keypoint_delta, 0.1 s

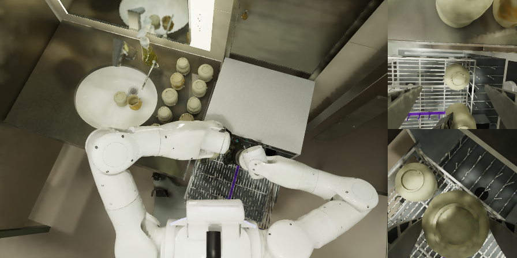R 171 1161 262, -13 94 31, 93 0 38, 67. L 48 1077 267, -2 99 15, 25 -14 96, 82. Camera 1135, -1 95 31, 100 1 0

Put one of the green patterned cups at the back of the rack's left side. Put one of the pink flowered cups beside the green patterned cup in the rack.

R501506501510499503489499496 L499501499497501496499499505
